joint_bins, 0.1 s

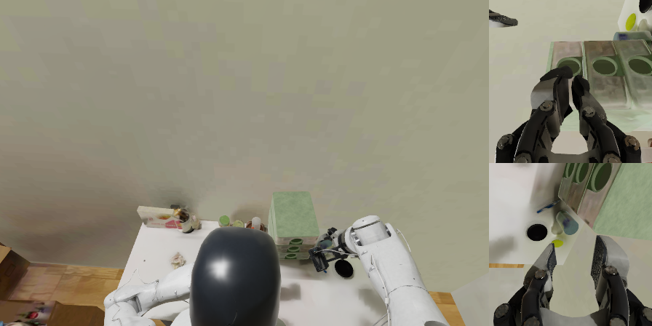R joints -72 75 75 -120 -55 -35 -36, 348 -310 355, 33 22 -92, 82 41 39, 42. L joints 50 -60 -25 -113 140 -6 5, 338 -138 244, 28 -96 -1, 0 1 -100, 0. Camera -76 -33 1198, 69 4 -72, 6 -100 1

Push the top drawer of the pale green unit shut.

128 128 128 128 128 128 128 92 130 133 127 123 127 129 127 85
